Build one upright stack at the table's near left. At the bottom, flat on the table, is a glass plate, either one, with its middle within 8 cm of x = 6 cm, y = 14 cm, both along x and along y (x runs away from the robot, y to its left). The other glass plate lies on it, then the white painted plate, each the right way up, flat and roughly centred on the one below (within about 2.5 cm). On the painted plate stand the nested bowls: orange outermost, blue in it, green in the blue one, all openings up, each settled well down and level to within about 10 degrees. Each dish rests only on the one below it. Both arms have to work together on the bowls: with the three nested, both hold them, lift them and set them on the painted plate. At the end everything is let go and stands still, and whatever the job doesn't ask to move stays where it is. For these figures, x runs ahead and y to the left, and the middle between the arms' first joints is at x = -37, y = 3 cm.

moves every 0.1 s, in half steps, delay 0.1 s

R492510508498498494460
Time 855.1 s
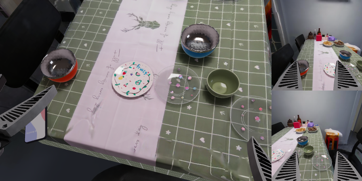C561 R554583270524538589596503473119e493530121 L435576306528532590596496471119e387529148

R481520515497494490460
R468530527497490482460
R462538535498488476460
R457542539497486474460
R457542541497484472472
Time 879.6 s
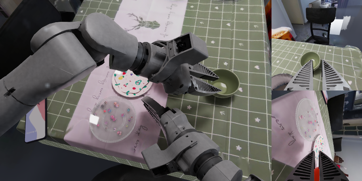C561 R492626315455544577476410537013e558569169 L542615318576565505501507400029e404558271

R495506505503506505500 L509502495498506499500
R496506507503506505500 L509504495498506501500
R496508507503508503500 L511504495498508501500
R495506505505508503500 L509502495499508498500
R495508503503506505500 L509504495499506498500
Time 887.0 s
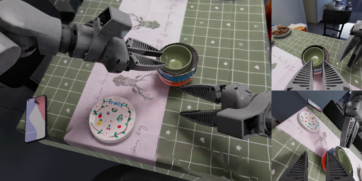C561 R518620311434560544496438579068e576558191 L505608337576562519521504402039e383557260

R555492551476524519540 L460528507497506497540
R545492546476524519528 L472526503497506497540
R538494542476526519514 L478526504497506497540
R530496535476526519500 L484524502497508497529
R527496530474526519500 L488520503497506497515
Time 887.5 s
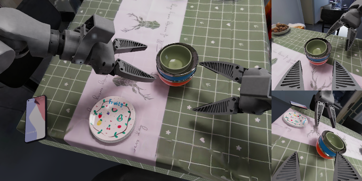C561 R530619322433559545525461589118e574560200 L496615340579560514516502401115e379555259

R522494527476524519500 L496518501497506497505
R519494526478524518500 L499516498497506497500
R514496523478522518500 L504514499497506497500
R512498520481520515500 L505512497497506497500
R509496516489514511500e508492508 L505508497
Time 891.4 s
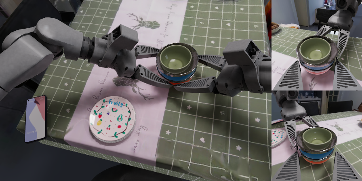C561 R524626338433557548558500582113e566562214 L511626341582557507508499400112e392555269

R500502500499500498492 L500504500500500500492
R502502499500500500492 L500502500500500500492
R502502499500500500492 L500500500501502502492
R500502500500500500492 L500500500500502500492
R500500500500500500492 L499500498500500500495
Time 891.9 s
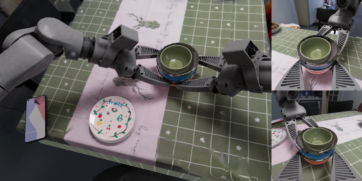C561 R524626338433557548558500582101e566562214 L511626342582557506508500400103e392555269

R500500500500500500495 L501500498500500500506
R500500500500500500506
R498486499 L499486496
R495472497 L497472495
R482456488 L484456486
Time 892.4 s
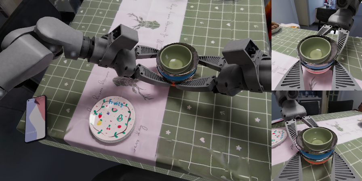C561 R523625338433558547558499582100e566562213 L511625341581558507508500400103e391555268

R470450479501498502500 L471450477498498499500
R459460470 L458460466
R451470464498496501500 L452470459
R445480457 L446480454500498500500
R445484457 L446484452
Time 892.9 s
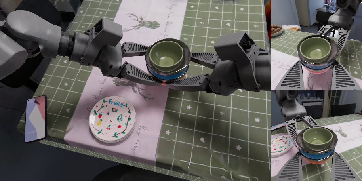C561 R515615332433558547556499583100e570562207 L502615336581557508510500400102e381554262

R442490455499496502500 L445494451
R442494455 L445498451498498501500
R441494456 L443500451
R441496456501496502500 L445502451498498499500
R441500456 L445504451
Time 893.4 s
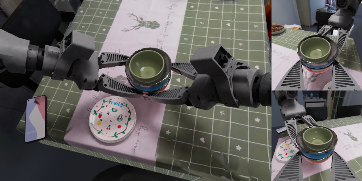C561 R501613322432558545555499584099e570563200 L488613326581557510512500401101e368552249

R441502456 L445506451498498501506
R438506455498496501506 L445510449
R438506455 L447512448498498501500
R439508456e479518475 L447512450
R438510455499496502500e476518473 L447514450498498499500
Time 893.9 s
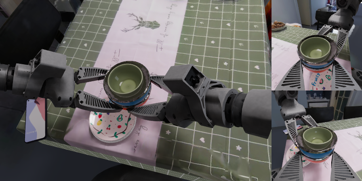C561 R488614313431558544553499585098e568565194 L473614316581558512515500401100e359548235

R439510456499494502500 L450514451
R441512458499494502500 L454516452498498501506
R449512464499494502506 L462516458500496500500
R456512468 L469516461
R470514479 L483520474
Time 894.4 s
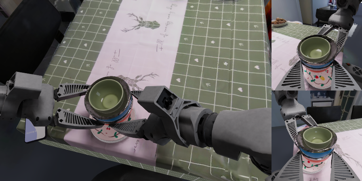C561 R476618304430558541550499587096e563568190 L461617307580558515518500402099e353544222

R480518487 L493524483
R486514495 L499520490
R489508497 L502514493
R491500498 L505506495
R492496500 L505502495
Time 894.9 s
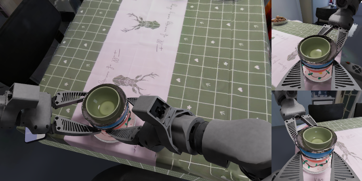C561 R473622302430558540550500587096e562569189 L458622305580558515519500402099e353544219

R491496498503498503524 L507502494499500498521
R491496498501498502524 L507500494499500498521
R497500497500498500515 L501500498500500500513
hold
hold
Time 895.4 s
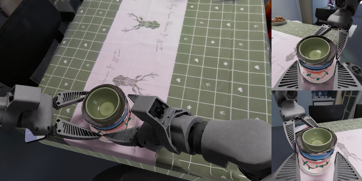C561 R472622302429557540549499587118e562569188 L459622304581557515518499402118e353545219

hold
hold
R510494491 L485492500
R523488484 L472486495
R531478469 L461478477
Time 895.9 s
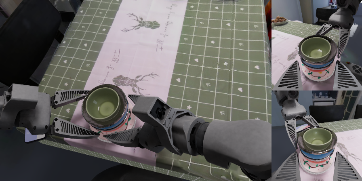C561 R474621301429557540548499587119e563568187 L457621305580558516519500402118e353543217

R536472457 L454472467
R534470448 L453470457
R527474445 L459472455
R512486460 L478484464
R509488464e508486467 L480486466
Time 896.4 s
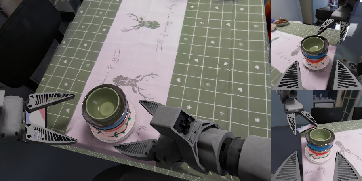C561 R482614291429557540548499588119e571562177 L445614298580558516519500402118e349536208

R515478463 L474476466e486464473
R509480456 L476476465e485460475
R506486459 L479484466
R505488472 L484488473
R504490478 L490488478
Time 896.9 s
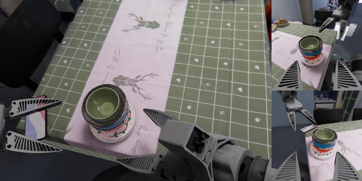C561 R485609285429557540548499588119e573558171 L440609292580558516519501402118e346530202

R501494487 L496492486e493482498
R498498494 L502496491e495486503
hold
hold
hold
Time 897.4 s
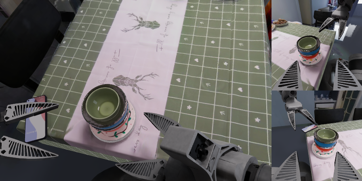C561 R485608282429558540548499588119e574557169 L439608290580558515519500402118e346527201

hold
hold
hold
hold
hold
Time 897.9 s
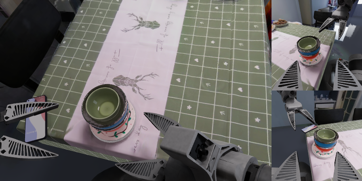C561 R485608282429557540548499588119e574556169 L439608290580558515519500402118e346527201

hold
hold
hold
hold
hold
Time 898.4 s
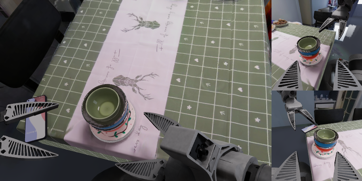C561 R485608282429557540548499587119e574556169 L439608290580558515519500402118e346527201

hold
hold
hold
hold
hold
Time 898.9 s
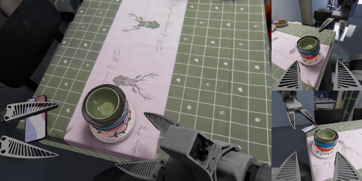C561 R485608282429557540548499587119e574556169 L439608290580558515519500402118e346527201

done
